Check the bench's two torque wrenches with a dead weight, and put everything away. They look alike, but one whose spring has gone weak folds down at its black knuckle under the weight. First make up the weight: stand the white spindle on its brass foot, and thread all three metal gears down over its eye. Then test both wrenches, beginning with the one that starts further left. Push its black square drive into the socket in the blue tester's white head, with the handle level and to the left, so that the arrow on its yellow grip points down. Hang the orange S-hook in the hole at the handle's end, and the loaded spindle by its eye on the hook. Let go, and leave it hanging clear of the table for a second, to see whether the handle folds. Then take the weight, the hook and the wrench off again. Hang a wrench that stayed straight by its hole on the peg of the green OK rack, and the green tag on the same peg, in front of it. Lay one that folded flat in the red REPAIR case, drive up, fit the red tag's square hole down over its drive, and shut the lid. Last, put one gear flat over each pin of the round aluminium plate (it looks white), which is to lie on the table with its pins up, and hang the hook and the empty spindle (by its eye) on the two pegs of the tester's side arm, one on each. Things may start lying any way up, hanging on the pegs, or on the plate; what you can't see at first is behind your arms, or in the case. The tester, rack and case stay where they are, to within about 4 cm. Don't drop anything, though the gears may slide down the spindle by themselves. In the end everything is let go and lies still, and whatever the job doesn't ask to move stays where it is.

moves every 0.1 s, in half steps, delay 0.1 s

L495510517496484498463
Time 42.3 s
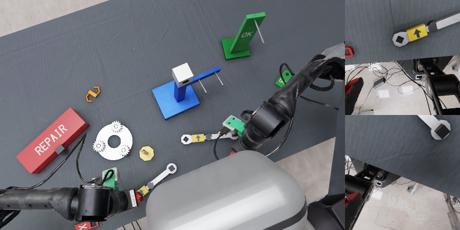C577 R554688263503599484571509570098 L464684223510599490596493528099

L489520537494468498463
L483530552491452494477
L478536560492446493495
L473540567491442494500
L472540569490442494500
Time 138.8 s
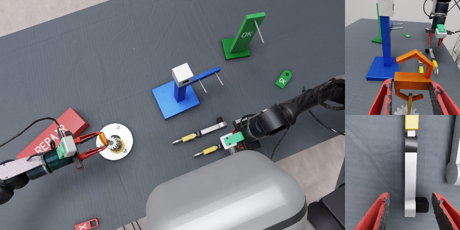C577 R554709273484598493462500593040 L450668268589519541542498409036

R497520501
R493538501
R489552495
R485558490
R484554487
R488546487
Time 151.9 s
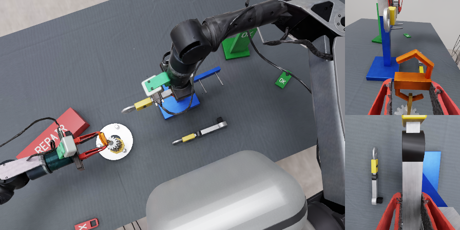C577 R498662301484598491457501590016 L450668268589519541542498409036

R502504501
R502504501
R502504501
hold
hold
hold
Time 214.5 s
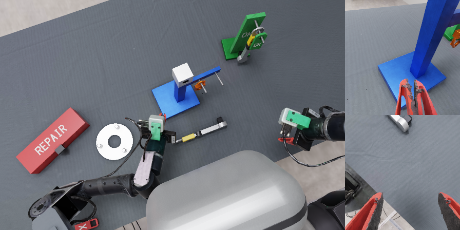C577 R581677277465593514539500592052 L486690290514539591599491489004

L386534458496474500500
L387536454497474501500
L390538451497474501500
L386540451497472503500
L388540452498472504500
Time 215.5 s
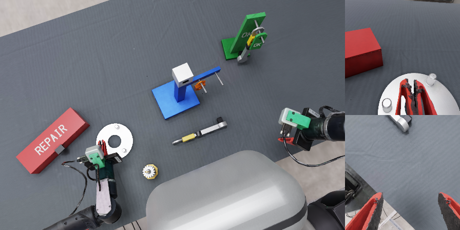C577 R581677277465593514539500592052 L435705271473539588595494531004

L390536447499476508500
L395536446499478508500
L396532447501480509500
L417526455499484508500
L431522463498486506500
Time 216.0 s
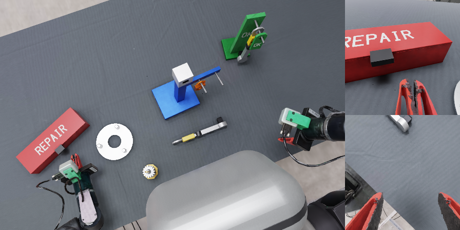C577 R581677277465593514539500592052 L408712258454535582587499550004

L463512480498492504500
L487508490
L498504495
L500506496
L500506496
L500506496
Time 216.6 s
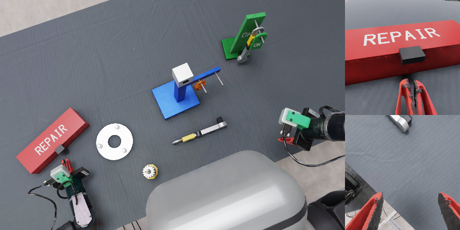C577 R581677277465593514539500592052 L404714256451535580585500552004

hold
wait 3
L495506517
L491512533501500498500
L488512545
L488512545
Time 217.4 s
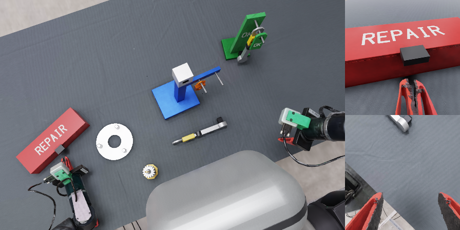C577 R581677277465593514539501592052 L402716260450535580585501553004

L488508534
L495504524
L498496514
L499488508
L500472504498500499500
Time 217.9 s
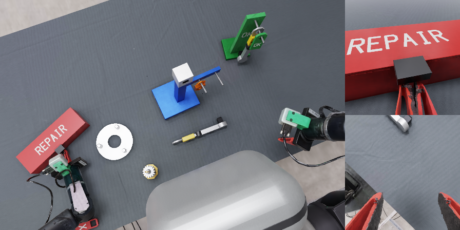C577 R581677277465593514539501592052 L400717264450535579585501553004

L501460503496500498500
L494448504495500496500
L488438508495500496500
L483434515496500498500
L482434517496500498500
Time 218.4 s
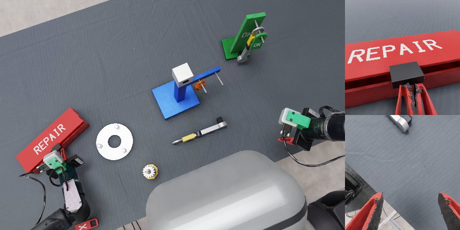C577 R581677277465593514539501592052 L400709265452542577585500552004

L479440520495500496500
L476442521495502496500
L469448524496500498500
L466452525496498498500
L466460529496500498500
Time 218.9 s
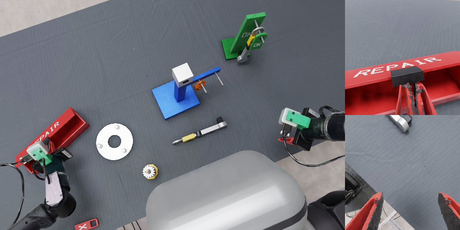C577 R581677277465593514539501592052 L395697270454548575585500552004

L461464532496500498500
L460470534494500498500
L461474538494498498500
L457482541494498498500
L458486544495500496500
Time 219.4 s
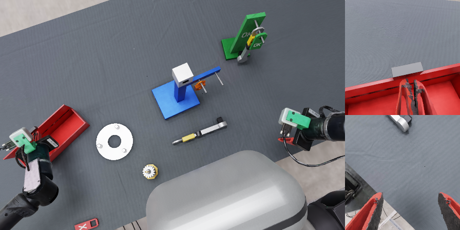C577 R581677277465593514539501592052 L386692277456554571585500552004

L465492538497500497500
L472494532497500497500
L487496521
L495494511
L500496506
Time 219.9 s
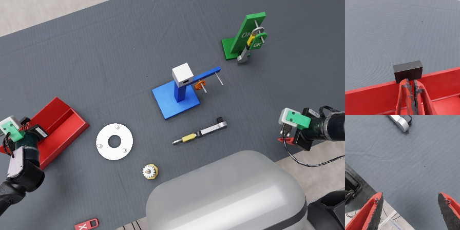C577 R581677277465593514539501592052 L380691283457558569585500553004

L500496506
L500496504
L502496505
L502496505
L500496504
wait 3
R474516505497484501488
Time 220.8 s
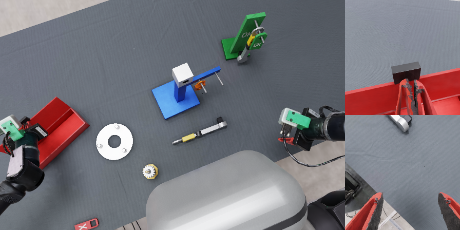C577 R581677277465593514539501592052 L380691284458558569585500552004

R447532509494468504488
R419552508491454507493
R405564506489448506500
R397572503491448507500
R393572502494450510500
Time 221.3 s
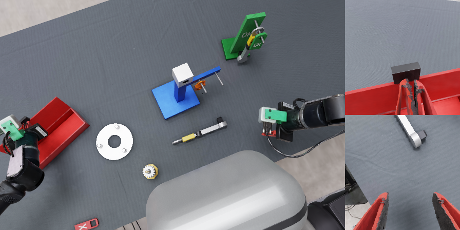C577 R567687281459591501512504599041 L380691284458558569585500552004

R393572497495454511500
R395574498498456510500
R396570496500458511500
R398568495500464511500
R414556493501472509500
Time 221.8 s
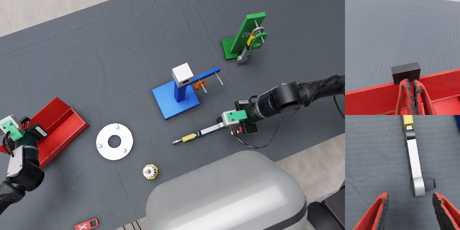C577 R544703285455588486475502597041 L380690284458558569585500552004

R429546493501476507500
R458524492500486504500
R480510492
R494502493
R498502495
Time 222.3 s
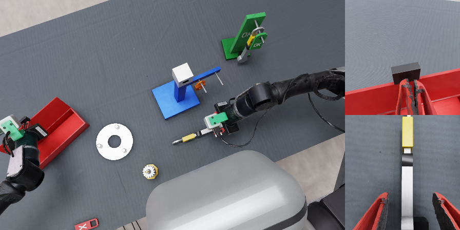C577 R533710285453586481463500593041 L380690284458558569585500552004

R499502497
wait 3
R493516495
R489532491500502500500
R484546487
R477552482
R477548482
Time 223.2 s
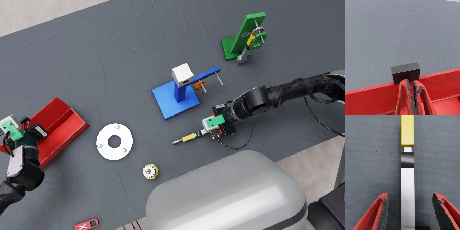C577 R531717284453587483464499593041 L380690284458558569585500552004

R477540482
R486522488497500501460
R492508493497500501460
R498502499500500500474
R500502500501500498486
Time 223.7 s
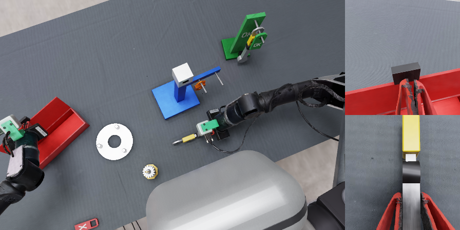C577 R528723282452586482463500593015 L380690284458558569585500552004

R500502500499500497485
R500502500498500499485
hold
hold
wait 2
R502474501 L510486480
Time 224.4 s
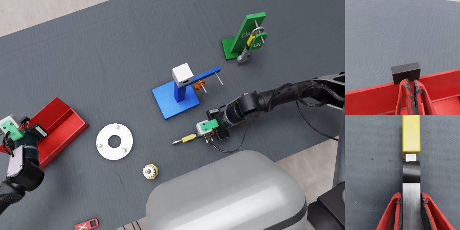C577 R528723282453586481464500593016 L380690284458558569585500552004

R504448500 L520472463
R499432502507494503490 L529472460498500499540
R490430509512490507490 L531482465496502498540
R478434506522480515490 L559486472491510494531
R469436502530470523490 L582488475487516490512
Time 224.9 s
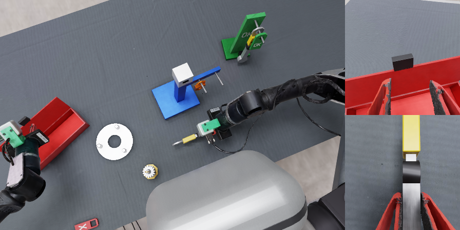C577 R527712281452586483457494590016 L387684278460559570587501550046

R463436496536464528490 L603486480485524490500
R460436492540462529490 L616486480483528489500
R459438490541460527490 L622486481482530486500
R458438487541460527490 L624486482484532487500
R457438489542462530490 L624486482483534489500
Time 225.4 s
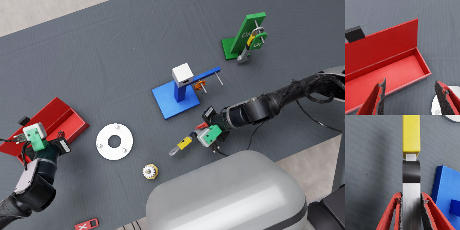C577 R519699280438578493436456563016 L413680273481572567596498529049

R457436484544462531490 L625488480483534489500
R459438483544464529490 L625486480485536490500
R457438483544464529490 L626486478485538490500
R456436480544466529490 L624484477485538490500
R456436480544466529490 L626484476485540490500
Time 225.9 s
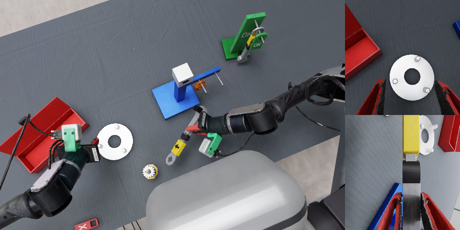C577 R509687278423564500437425519016 L442676268507581558600491501049

R460436477544468529490 L627486474485540490500
R463438480544470529490 L625486473485540490500
R468448478536474523490 L625484473485542490500
R473458481529480518490 L623482473486542488500
R485470485516488513490 L620482471487538488500
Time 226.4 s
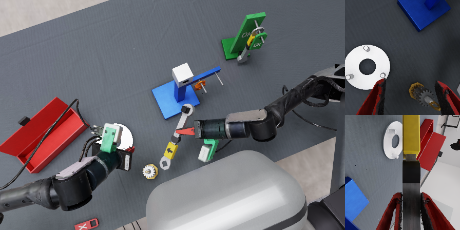C577 R501676275413549501453415478016 L471672263531586541593481470049

R494482489504494506490 L615484471487536490500
R499488493 L597488475488530493500
R499488493 L579490480490524494500
R498488495 L545496486493514495500
R498488495 L516502492496506498500
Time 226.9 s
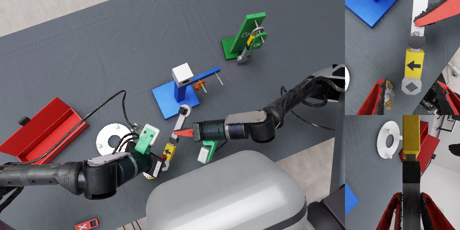C577 R500675274412547500454414476016 L491668259544586527583473452049

R499490497 L503504493
R498494499 L502504494
R498496499 L502504494
L501504492
L500502494
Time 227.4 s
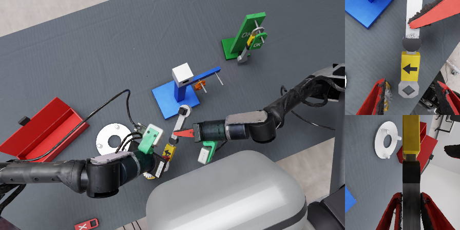C577 R500674274411546500455414475016 L491668258544586526583472452049

L502502496
hold
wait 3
L507516503503500499500
L513532505
L522544505502502496500
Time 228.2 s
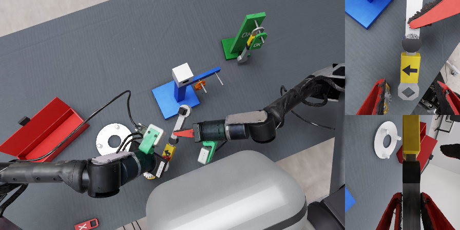C577 R500674274411546499455414475016 L492670259544586527583472452049

L527546509
L521540511
L520532510
L511518509502502501460
L505506504502502501460
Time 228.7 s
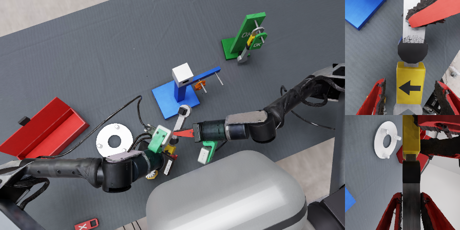C577 R500674274411546499455414475016 L497680260546585526582470451035

L500500504502500501465
L501498503500500500473
L501498503500500500473
L503498503502500501473
L503498503
hold
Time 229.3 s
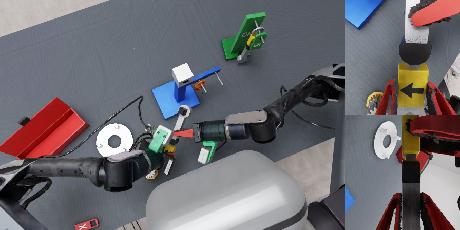C577 R500673274411546500455414475016 L496680260545585527583472451028

hold
hold
R501502498500500500525
R501502498500500500525
R501502498500500500520
R502504501 L496500500
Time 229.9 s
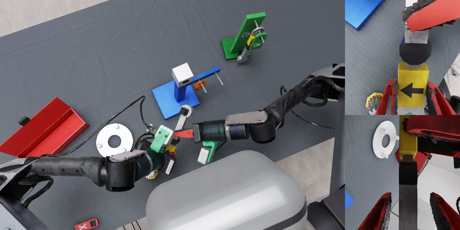C577 R500673274411545499456414474038 L497680260545585526582472450028

R502504501 L496500500
R502504501
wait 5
R525488502 L471506514500500504490
R550476503 L442512526502500512490
R565470509 L407520533501496520490
